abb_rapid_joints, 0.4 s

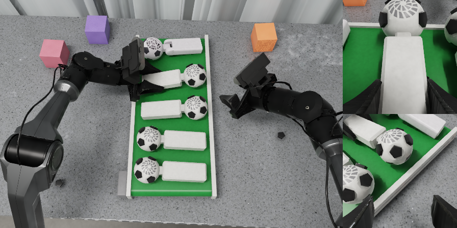R joints 6 91 -71 46 41 -61, 405 -137 126, 52 54 -66, 72 -69 0, 60. L joints -10 126 -99 -65 66 100, 465 57 66, 10 -85 -52, -99 -11 -2, 44. Camera -1 0 850, 42 2 -91, 3 -100 -1
T_ROB_R: MoveAbsJ [6.3,91.0,-71.1,46.5,41.0,-61.0], vmax, fine, tool0;
T_ROB_R: g_MoveTo 59.9;
T_ROB_L: MoveAbsJ [-10.1,125.9,-99.0,-65.2,66.1,100.3], vmax, fine, tool0;
T_ROB_L: g_MoveTo 43.9;

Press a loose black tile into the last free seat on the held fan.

T_ROB_R: g_MoveTo 60.3;
T_ROB_L: MoveAbsJ [-10.1,126.7,-98.7,-65.1,65.9,100.4], vmax, fine, tool0;
T_ROB_L: g_MoveTo 0.0;
